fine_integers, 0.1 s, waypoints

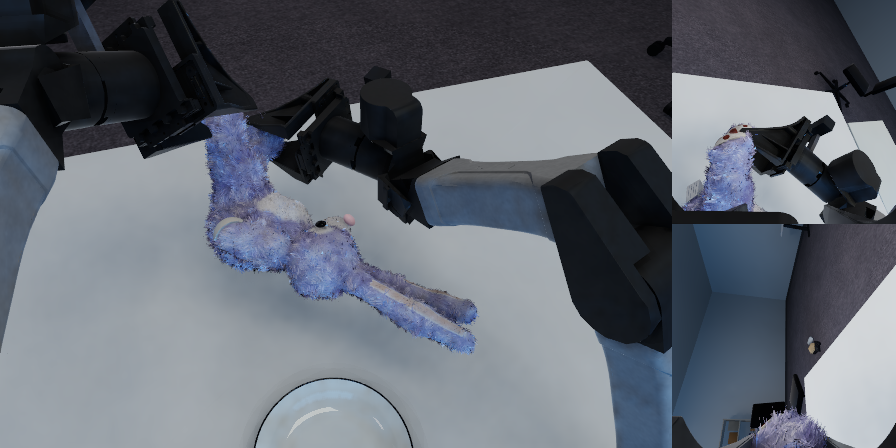R 537 40 185, 78 62 -10, 1 -17 -99, 50. L 434 80 305, 62 -64 -47, -29 -73 61, 66. Camera 4 76 645, 61 -16 -78, -26 -97 0
53662,3952,18489,-16063,6398,-7711,5046,43373,7970,30483,22027,-391,9413,6601

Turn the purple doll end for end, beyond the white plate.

53616,3936,19294,-15832,6288,-7820,1202,39951,5643,29498,22765,2932,9184,6394
